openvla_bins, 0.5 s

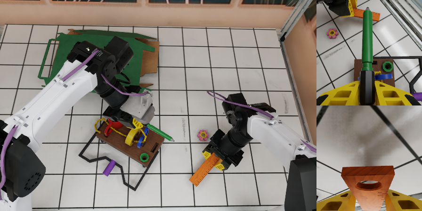R 166 167 829, -35 59 72, 72 66 -19, 29. L -46 42 720, 53 63 57, -52 77 -37, 14. Camera 859, 5 -44 -90

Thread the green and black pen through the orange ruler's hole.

115 116 103 185 104 93 48 128 128 128 128 128 128 0
